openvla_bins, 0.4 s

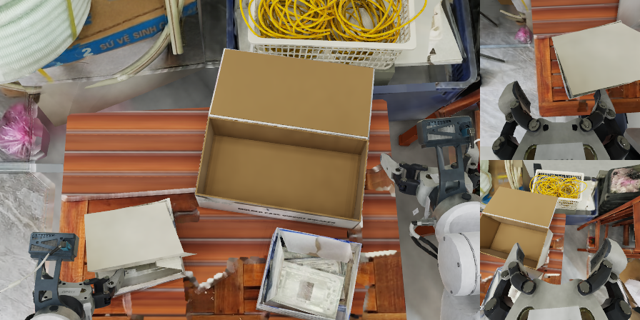R 288 -13 944, -8 -58 81, 100 -8 4, 126. L -260 183 999, 2 -39 92, 100 0 -2, 126. Camera 1111, 0 -32 -95

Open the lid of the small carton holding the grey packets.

128 128 128 128 128 128 255 122 101 100 128 125 123 255
